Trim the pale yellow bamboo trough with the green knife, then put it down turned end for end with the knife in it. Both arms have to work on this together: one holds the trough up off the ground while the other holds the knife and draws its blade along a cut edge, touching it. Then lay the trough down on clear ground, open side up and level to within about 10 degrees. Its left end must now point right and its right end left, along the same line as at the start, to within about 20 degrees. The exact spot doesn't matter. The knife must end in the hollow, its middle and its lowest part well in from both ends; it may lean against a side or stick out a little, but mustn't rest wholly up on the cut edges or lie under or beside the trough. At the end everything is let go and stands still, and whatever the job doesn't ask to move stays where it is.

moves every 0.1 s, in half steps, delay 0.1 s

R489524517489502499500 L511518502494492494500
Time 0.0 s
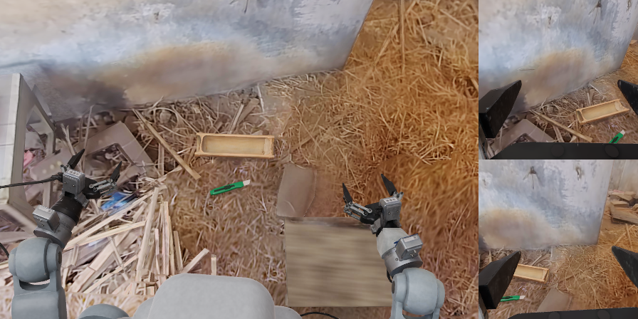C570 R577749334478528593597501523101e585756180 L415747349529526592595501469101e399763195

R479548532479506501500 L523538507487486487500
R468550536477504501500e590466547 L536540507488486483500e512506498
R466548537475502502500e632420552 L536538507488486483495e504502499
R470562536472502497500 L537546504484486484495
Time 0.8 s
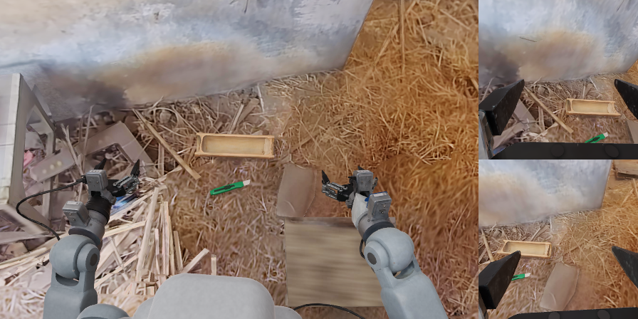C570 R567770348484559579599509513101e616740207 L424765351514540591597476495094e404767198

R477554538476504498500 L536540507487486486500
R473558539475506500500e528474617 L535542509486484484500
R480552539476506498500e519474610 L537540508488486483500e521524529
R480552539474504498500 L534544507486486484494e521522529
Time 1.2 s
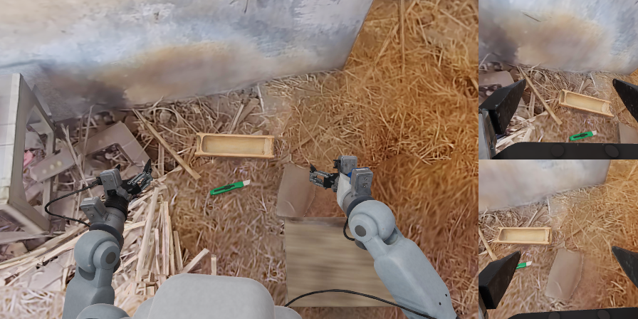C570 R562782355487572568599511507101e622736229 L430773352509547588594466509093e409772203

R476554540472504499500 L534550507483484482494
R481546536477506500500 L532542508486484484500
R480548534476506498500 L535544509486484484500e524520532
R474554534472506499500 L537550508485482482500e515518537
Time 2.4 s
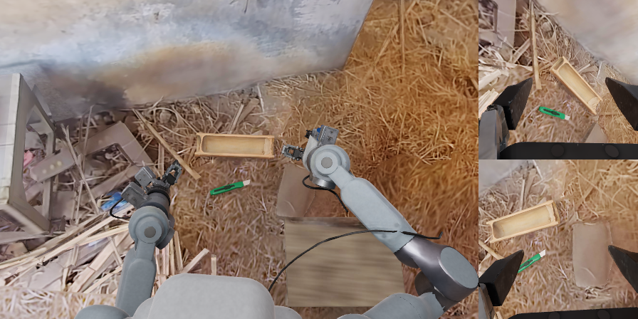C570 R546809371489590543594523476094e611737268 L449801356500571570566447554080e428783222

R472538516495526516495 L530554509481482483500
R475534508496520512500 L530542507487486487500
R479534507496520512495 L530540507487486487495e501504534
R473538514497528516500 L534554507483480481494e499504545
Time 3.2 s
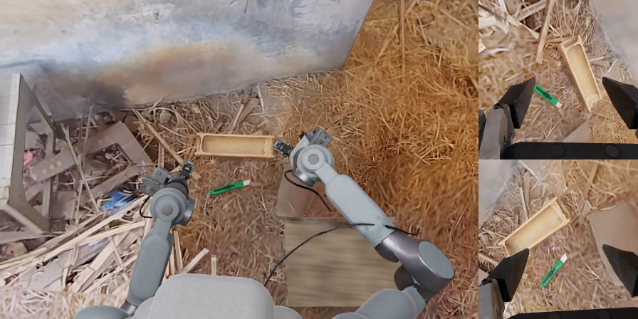C570 R536822376485589543575538446083e603746272 L461819358503584554537449577074e432785235

R479534507496520512494 L519544506485486488494
R473538514495528516495 L534552507483480482494
R475532507496520512500 L527542504487486487500e497498533
R479532507496520512495 L523544505485484488500e481496538
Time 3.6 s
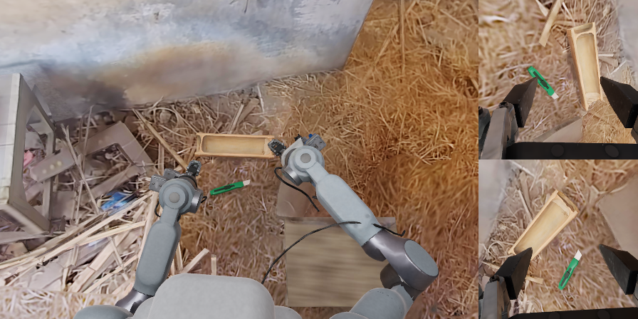C570 R531828377484589542563542435077e597752273 L466828359507589546523454585069e434785242

R474538515497526516495 L527552510482480485500
R477532506496518512500e466534495 L529542505487488486500
R478534503496520512494e466534493 L525544504487486486494e496496531
R475538513495528516495 L529554509483478482494e495494540
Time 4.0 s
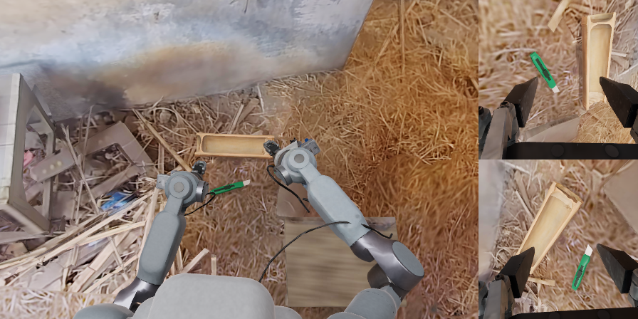C570 R527833380482588544548547426072e591757273 L472836360512592538508461592067e435784248

R474534505496520512500 L520542508486486490500
R479534507496520512495 L525542504485486488500
R475538513495528516500 L536552507483480481500e510494535
R477532506496520512500 L525542506487484486500e488494532
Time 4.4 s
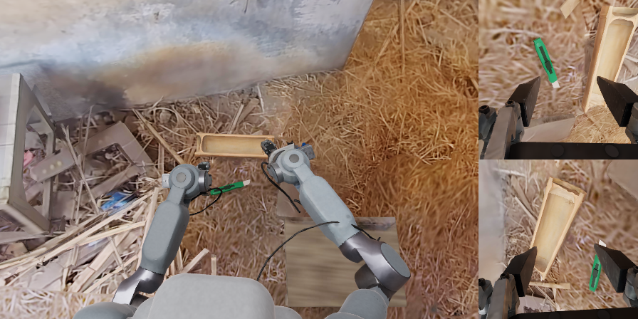C570 R521840382480587545530549418066e584762272 L479845361519594529492472596063e436784253

R480532505496518512494 L513542506487486492494
R482530510496522514495 L523540507487486487494
R479534505496520512500 L527542505487486486500e503494528
R488522502498512507500 L510526503491490492500e477492525
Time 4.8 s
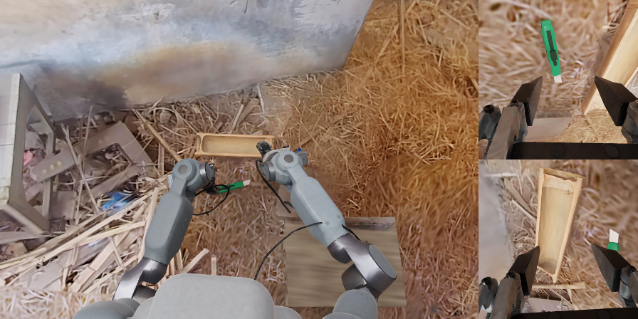C570 R517846384479587545515549414061e578766272 L484853362525594523480482596058e436783258

R491516503498510505495 L503522503494494496500
R491516503498512507495 L512520504494494494500
R486516503498510507500 L513522502494492494500e492494520
R492516501498508505500 L510516505494492496500e484492520
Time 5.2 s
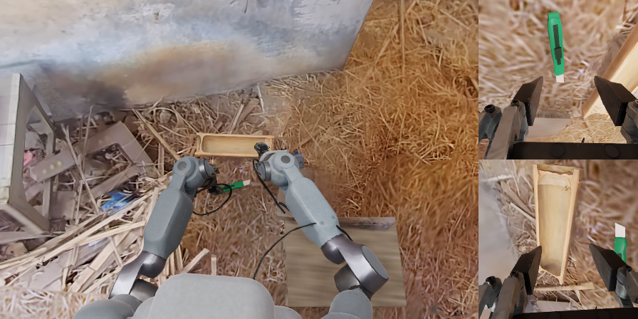C570 R515849385479586546507549413056e574768272 L486857363528594520474487596058e435782262

R492512503498508505500 L503516501495496498500
R492512501498508505500 L507514502497496497500
R492512501498508505500 L508514504496494495500
R492512501499506504500 L510512503496494495500e493494515
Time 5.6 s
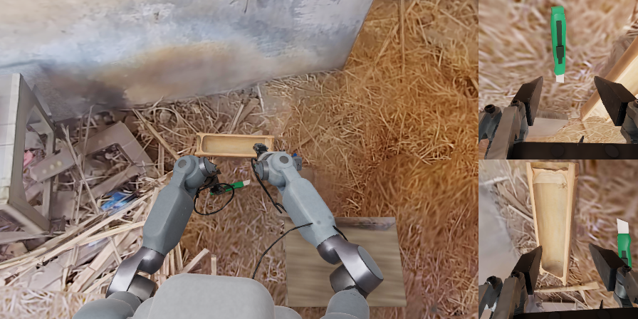C570 R513851385478586546501548412056e571769272 L487860363530594518471490595058e433781264

R494508500499504503500 L504508505e482494517
R497506499 L496506501
hold
hold
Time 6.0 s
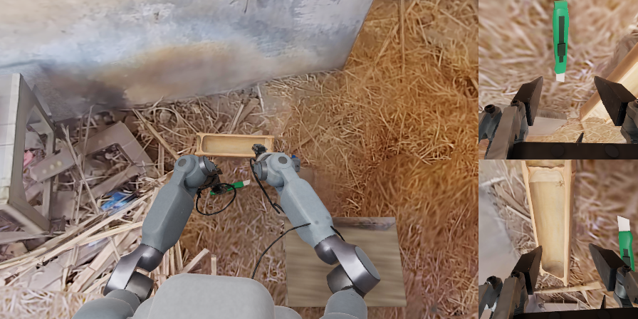C570 R513852386478586546499547412056e569769272 L488861363531593518469492595058e433780266

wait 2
R493528511503502501500 L507526502498500501490
R488554521507504502500 L516550503498500501490
R489570518506504500500 L523562499497502499493
R496574518504504499500 L519560500497500499494
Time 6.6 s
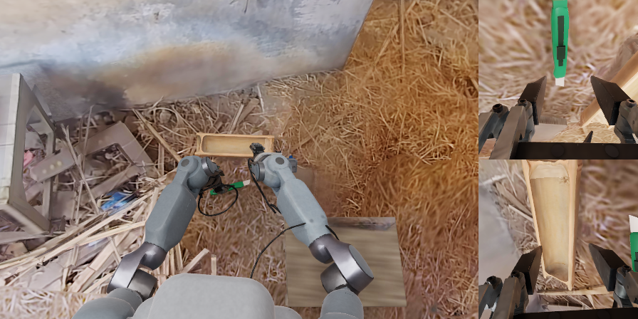C570 R510859390478583551497551414056e564770273 L491868364531594518470492595049e435780268

R498568518504502499500 L513552502498500501495e506492523
R500556517 L515542501e500490523
R503542509501502497500 L504532501
R503532508502502499500 L504526501
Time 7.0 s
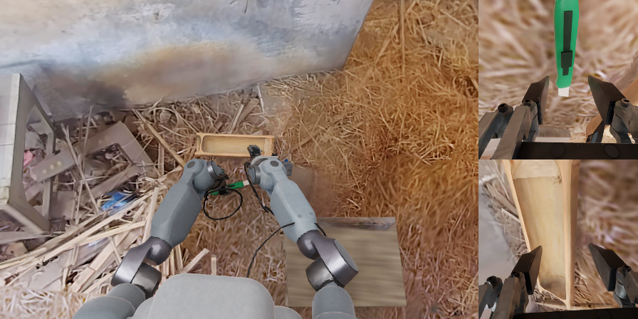C570 R509869393479582553496553416056e557770277 L492877365530594518470492595044e437778272

R501528508e486490520 L511520501
R503526508502502499500e488488521 L511518501e495492516
R503520508 L507514502e489492517
R499520503 L499514503
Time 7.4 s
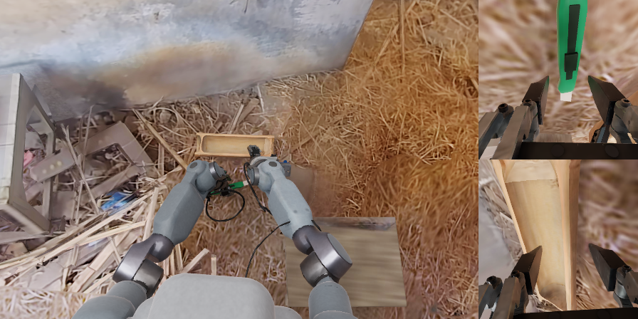C570 R509874395479581554495555416056e553768280 L495880365531594517470492595044e438777274

R499516503502500499500 L503512501
R499516504 L506510500
R499518503 L509510501e494494513
R499512503 L507508502e491494511
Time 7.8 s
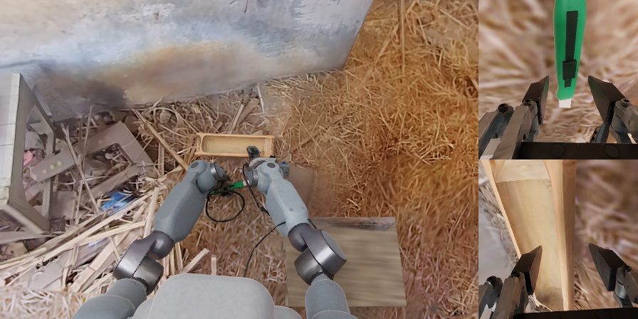C570 R508877396479581555495556417056e550767282 L496882366531593517469493595044e438776276

R503506501 L496504501
hold
hold
hold
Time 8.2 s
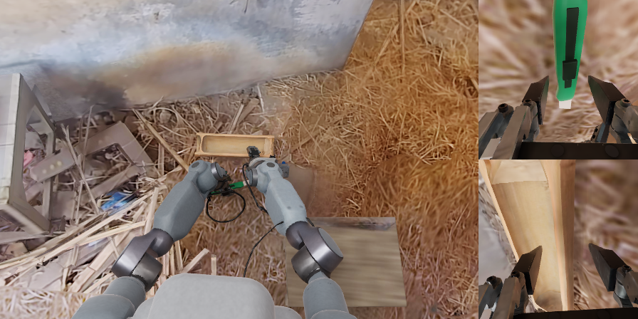C570 R508878396480581555495555417056e548767283 L495883366530594517470492595044e437776278

hold
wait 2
R500500500502500499460 L501504497499500498460
R500500500502500499460 L499508498499500498460
R501502497500500500460 L497506499500500500467
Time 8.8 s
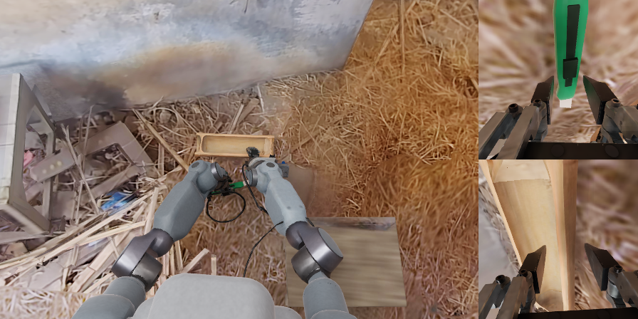C570 R508877397479580556495556417027e548767283 L495883366531593517470493595024e437776278

R503502497500500500472 L497506499501498502477
R504500499500500500481 L497504499501498502477
R503498501500500500482 L497504499500500500477
R506482498500500500482 L492490494
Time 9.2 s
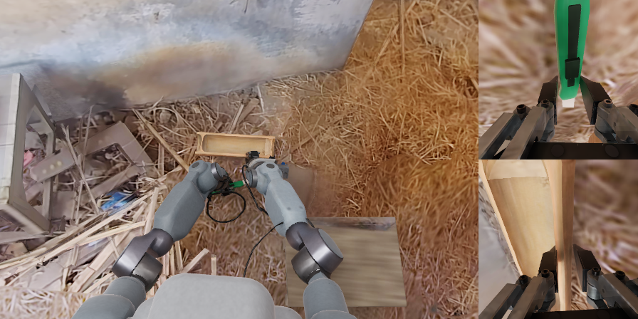C570 R508878396479581555495556417019e550767281 L495883366531594518470492595024e436776277

R508466493 L483476489
R511436490501484497490 L474454473
R508412487502468495490e603488486 L470440457
R509418490504466494490e592478498 L475438452
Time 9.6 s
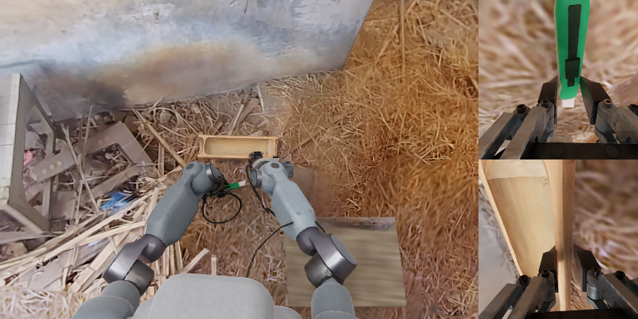C570 R512870392477583551505554416019e560768278 L489876360530594516469493595024e429778271

R503438490502468495490 L481440456
R498456488501472496490 L483446463
R509466489500472494490 L483442468
R514472487500470494490 L483436470503504501490
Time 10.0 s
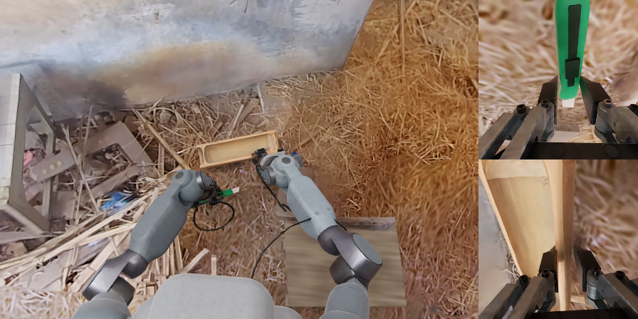C570 R514861388470584545525552418019e573764278 L484866351530594516470493595024e418779262

R513476489501476496490 L488440479e479502469
R513476489502476495490 L492438484506510504490e487502481
R512474485500472494490 L497430486504514505490
R513476487500476494490 L496432495504514507490
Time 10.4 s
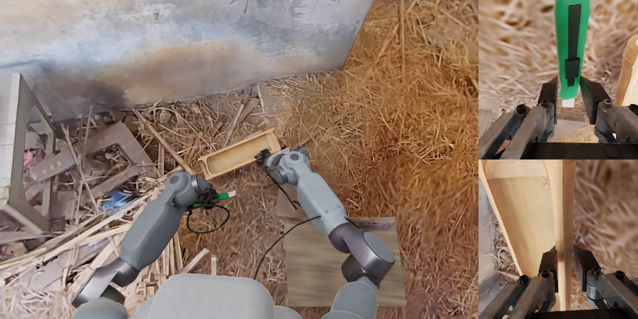C570 R517858384465586538542550424019e579760279 L482854346528595516476491597024e413779258

R512476492501476496490 L498430501507514508490e487492511
R510478486501474496490 L501428497507516508490e492494513
R515478488500476494490 L505426502506516504490
R517478488500474494490 L500424506504516507490
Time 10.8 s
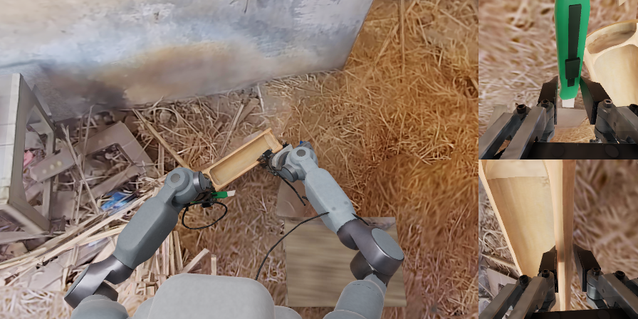C570 R519855380463588531556547432019e583756281 L481840345525596516487487598024e409776262

R513476487500472494490 L499424504505516509490
R514478487500476494490 L501426504507516508490e488482534
R516474484500472494490 L514462504503514508490e507490532
R520472478499464492490 L527494505496514506490
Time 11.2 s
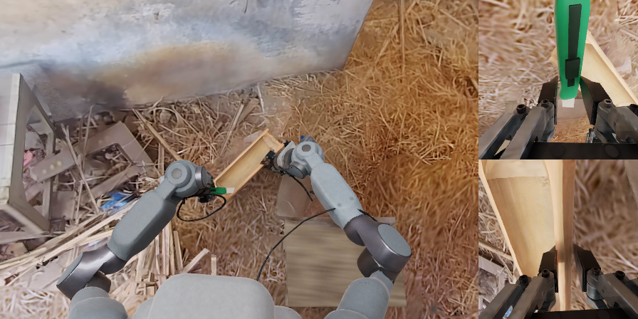C570 R522852376462590522571544445019e587752283 L481828346521597516498485599024e407772269

R523470480499462492490 L531512504492514507490
R523470480499462492490 L526514508492512509490
R513480489501478496490 L515508506498506505490
R512482492501482496490e521440531 L513506506497506503490
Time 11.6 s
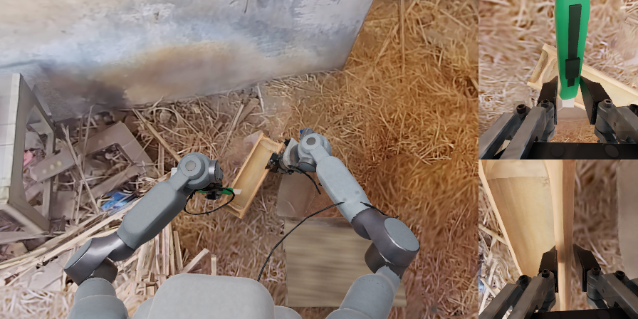C570 R526847372463592512584539463019e590744287 L487830346518598509507489599024e410770277

R510482486501476496490e523402554 L516508503495508504490
R521480488501476491490 L516508505496508506490
R519490493500486494490 L510506505
R509492490499488496490e497440533 L508504504499502503490
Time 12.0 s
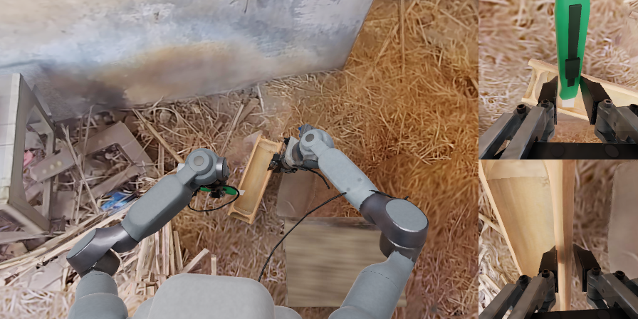C570 R528845369464593506590536475019e592731294 L489831347515599506512492599024e412768282

R508490491499486498490 L510504503499504503490
R511486496501486496490 L511504502497504503490
R511488494501486496490 L511504502497504503490e503484527
R508490491499486496490 L510504503497504503490
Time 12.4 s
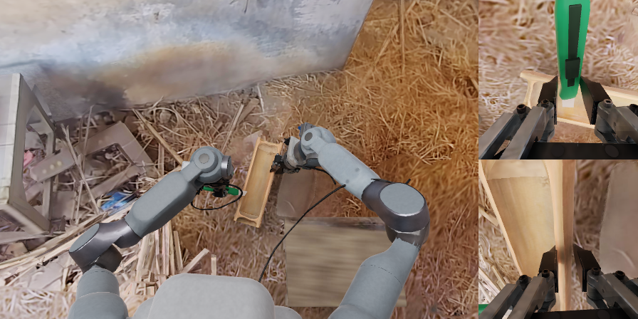C570 R530843367466594503592534483019e590720300 L491832347514599504514494599024e413766285

R506490492499488496490 L506504504
R506494498501494496490 L505502502
R503496501 Le496492508
R496498499 Le496492508
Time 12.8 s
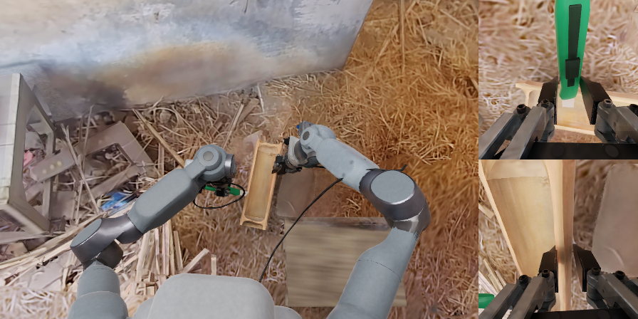C570 R531843366468595501594532488019e587713304 L492833346513599502515496599024e413765287

R496498501 L498500505
R496496501 L498500505
R496496501 L498500505
R496496501
R496498501
R496498501
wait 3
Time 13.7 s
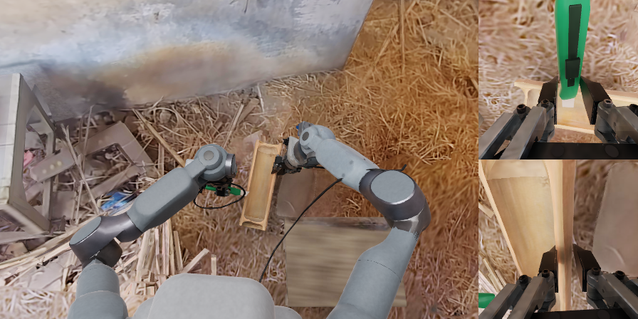C570 R531842366467595501594532488019e587713304 L492833347513599503516495599024e413764288

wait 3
L500506500500502500490
L500512500
L501512497499502498490
L504514494
L503514497e491492505
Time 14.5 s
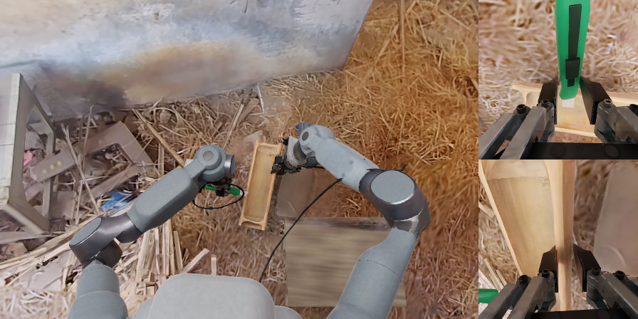C570 R530842366467594501594533488019e587713304 L492835348513599503517494598024e413764288

L503512497499502498490e490490508
L498512501
L501516497499502498490
L502514495
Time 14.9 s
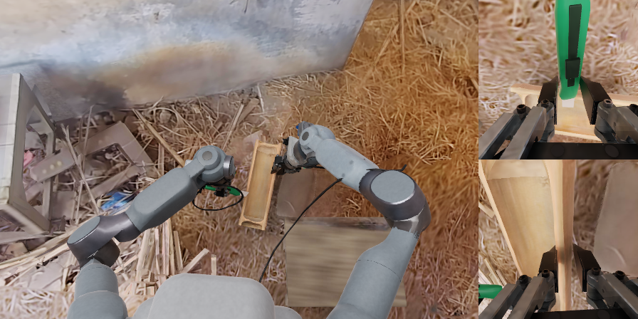C570 R530842366467594501594533488019e587713304 L492837348514599503518494598024e412764288

L502514495
L504512499499502498490e495494504
L505512496e494492506
L499510498
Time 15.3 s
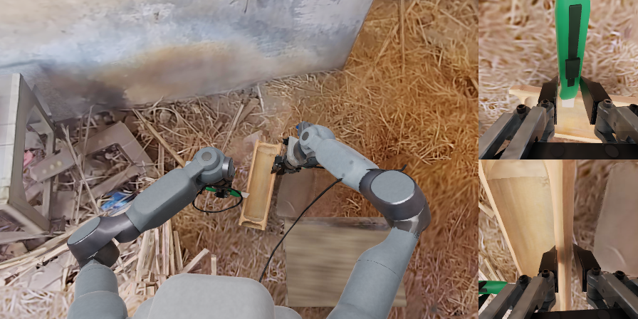C570 R530842366467594501594533488019e587713304 L492840348515599503519494598024e411764288

L499508498
L502508499
L503510497
L503510497
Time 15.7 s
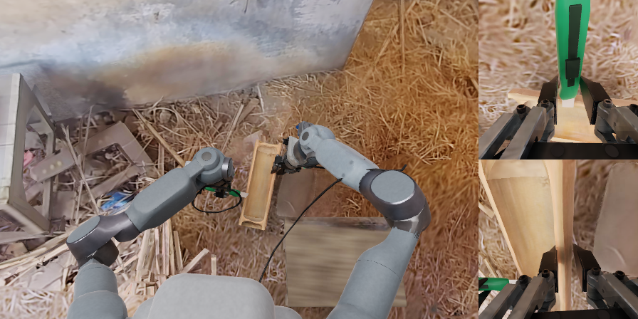C570 R531842366468595501594532487019e587713304 L492841348515599503519494598024e411763289

L500500500
L500500500
hold
hold
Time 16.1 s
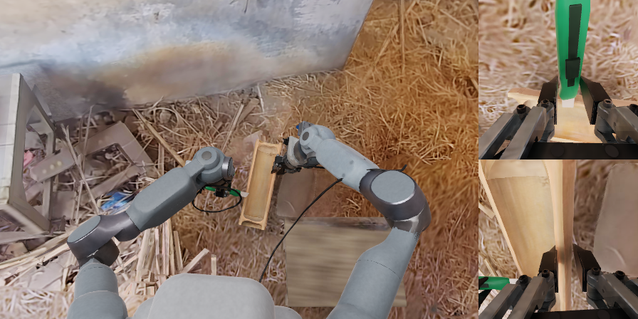C570 R531842366467595501594533487019e587713304 L492841349515599503519494598024e412763289

L503500509
L507500521
L508496535
L509494544
L509492552
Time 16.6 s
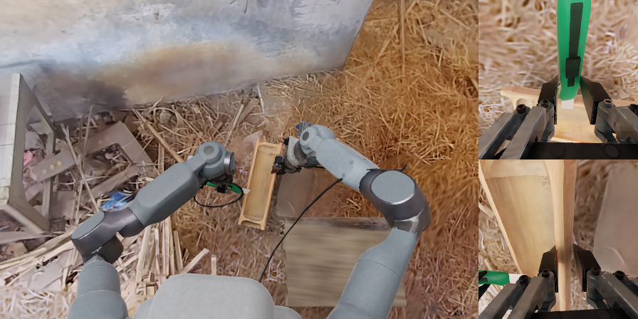C570 R531842366467594501594533487018e587713304 L494840354515599502520495598024e415762292

L509492552
L508492554
L507494552
L508494554e524474534
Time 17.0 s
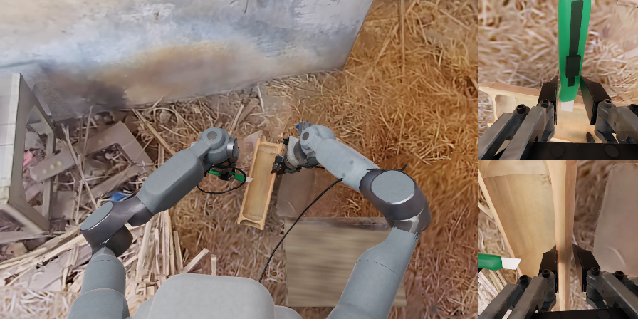C570 R531842366467595501594533487018e587713304 L496839364515599502520495598024e422758298

L507494552e526472533
L506494553
L508496548
L503498533
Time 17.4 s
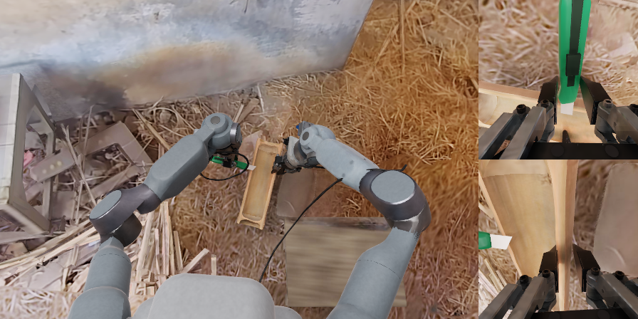C570 R531842366467595501594532487018e587713304 L498838374516599502520495598024e427754303

L501496527
L503496527
L503496528
L503498520
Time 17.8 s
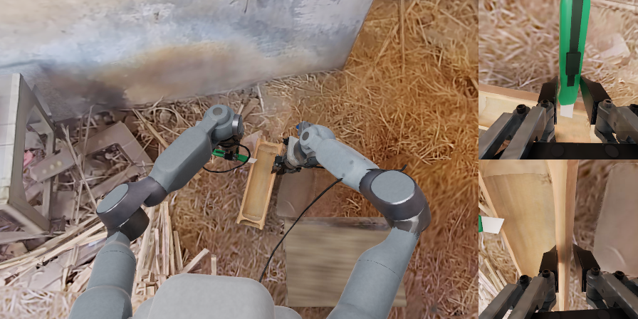C570 R531842366467594501594533487018e587713304 L498837379515599503519495598024e432751306

L503498516
L503498516
L504496518
L505496515
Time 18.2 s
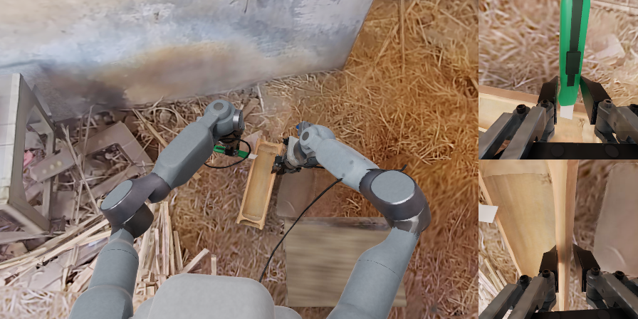C570 R531842366467594501594533487018e587713304 L499837382515599502519495598024e435750308

L505496515
L505498509
L503500503
hold
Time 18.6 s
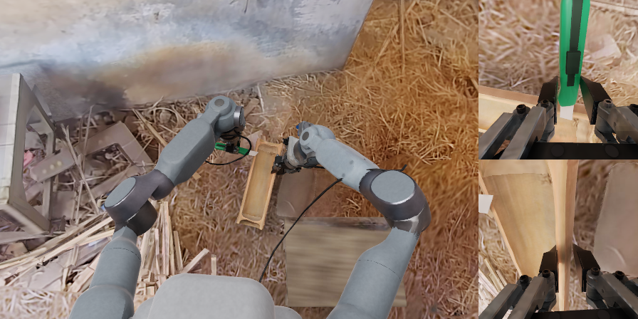C570 R531842366467594501594533487018e587712304 L499836384515599503519495598024e435748309

hold
R498498501500498500490 L485474501
R496498501500496500490 L468450500
R496498501 L461436503
R498498505502496499490 L454452497506500498490
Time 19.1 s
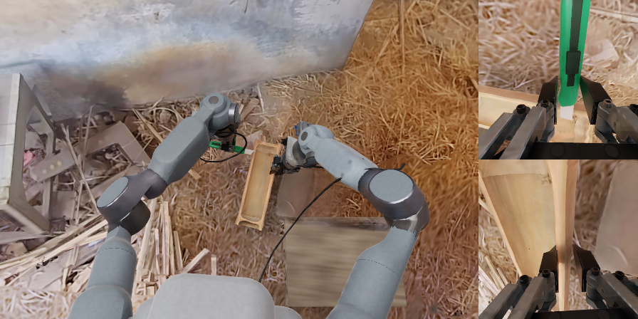C570 R529842366467594500594533489018e586712304 L493829384515599502518495598024e429748308

R495498504 L444472490508498499490
R492496503502496499490 L431486484504496501490
R499496503 L466490486
R490496501501490497490 L466490488504498501490
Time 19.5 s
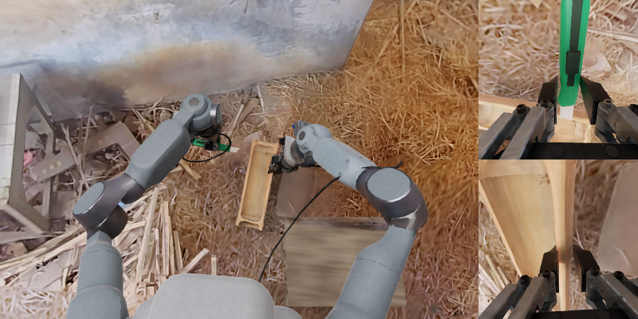C570 R528841366467594500594533492017e583710306 L481825383514599507516491598024e416749305

R481494500503480497490e453462529 L450494483
R478490503503476497490 L426496483504496501490
R498496507503486497490 L456494488
R498496507505486496490e474484511 L464496481504498501490
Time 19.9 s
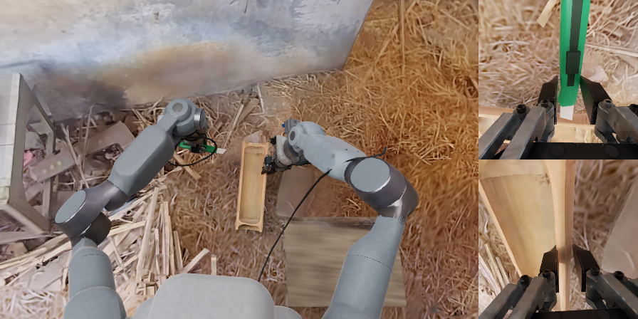C570 R522840365467594496594533505017e576705310 L470825380513599509514489598024e406749300

R487494505505480496490e467482514 L452496476504498501490
R468488505506476498490 L431500473504496501490
R468488505505474496490 L436502467506496500490
R474490505505476496490e448478516 L444504460506498500490
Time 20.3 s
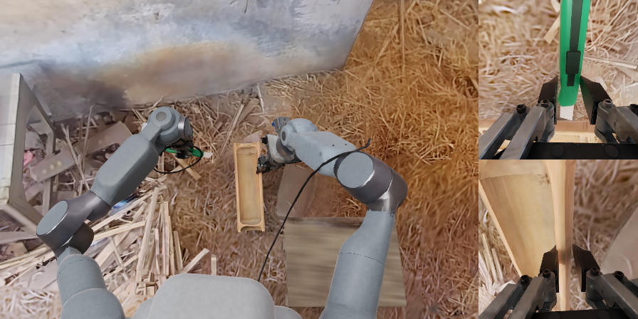C570 R516838365468595494592532521017e568702313 L458825376512598514511485598024e396750292

R475488507505476496490 L445506458504498501490
R477490508506476498490 L448508454504496501490
R477490506506476498490 L450512452
R473490503505476496490 L452514447504498501490
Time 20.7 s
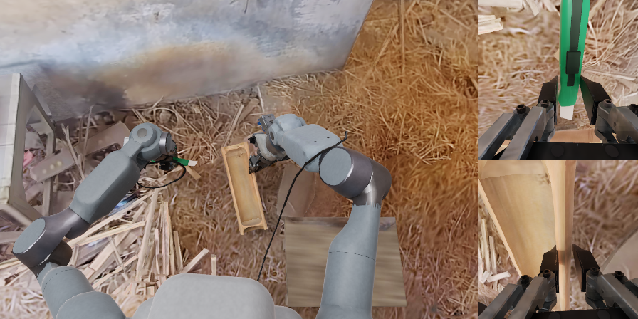C570 R510836365471595491587530538017e560699315 L446827367511598517509482598024e385750282

R484492503503486497490 L471508465e476510455
R488494502504486499490 L474510460e479512452
R489496499504480499490 L468510456502498499490
R478494497506476498490 L448516448504496501490
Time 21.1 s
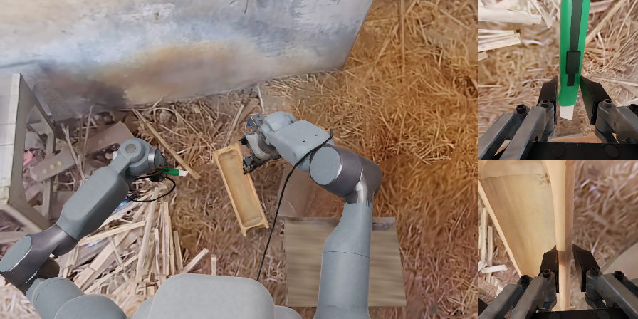C570 R506835363473596489582529550017e556698316 L438829359510598520507480598024e379751272

R484494501504486499490 L471510464
R489496499504486499490 L471512459502498499490e482506449
R489500493503480497490 L464512455504498501490e480506435
R482498489506476498490 L449518444503496501490
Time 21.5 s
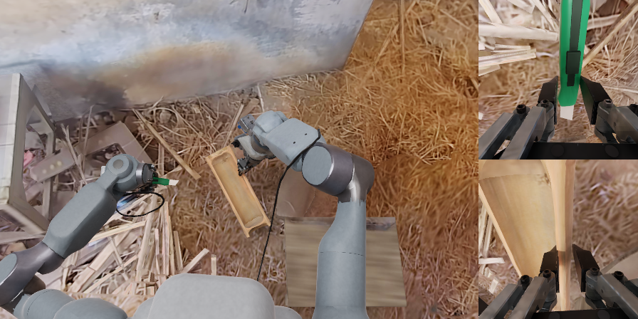C570 R502835362476596488575527561017e552697317 L430832351509597523505477597024e373750262

R487498494504484499490 L471510464
R489500487504478499490 L490502484
R486502477506468498490e494496500 L503498497e512520485
R479504465508464497490e498496501 Le514522487
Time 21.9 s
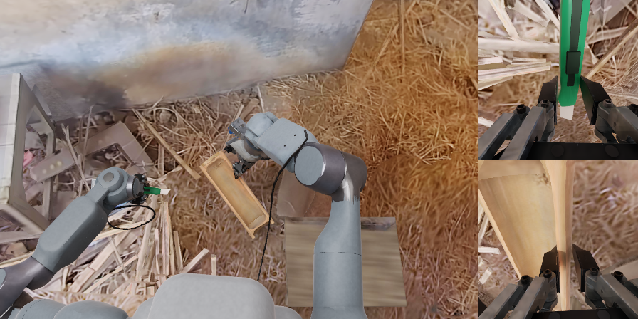C570 R499835359479597487563523574013e549695317 L425833347508597523505476597024e370749255

R475504458506464500488 L506500498
R482506455504462499488
R486508452506462498488
R481510451506464500490
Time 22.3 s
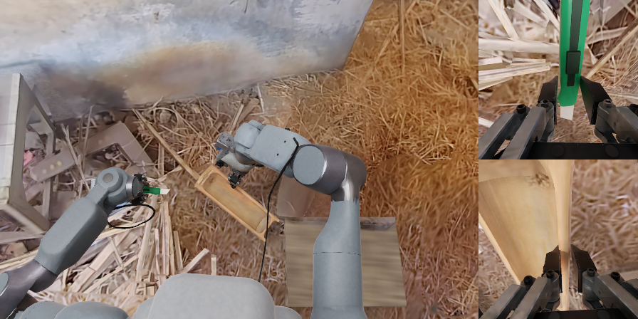C570 R495836350485598486541519589013e548695317 L426833347508597523505476597024e372751253

R484512446504462499490
R483520457504464499490 Le508512493
R482526466504470501490 Le508512493
R488522477503482501490 L503500497
